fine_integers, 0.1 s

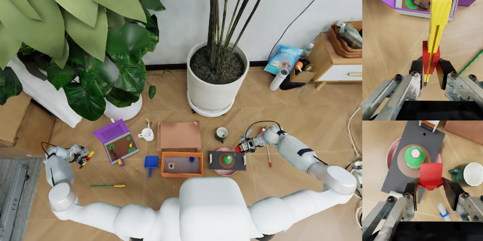R 399 -317 228, 2 42 -91, 96 26 14, 37. L 397 695 192, 18 -11 -98, -83 -56 -9, 18. Camera 44 59 1506, 41 0 -91, -5 -100 -2
39862,-31714,22818,-17041,-22950,-5217,3748,39696,69491,19170,27402,-14715,3253,1833

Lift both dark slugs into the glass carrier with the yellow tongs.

39906,-28027,23346,-16909,-22275,-5818,0,38578,69387,17643,27374,-15856,2148,1460
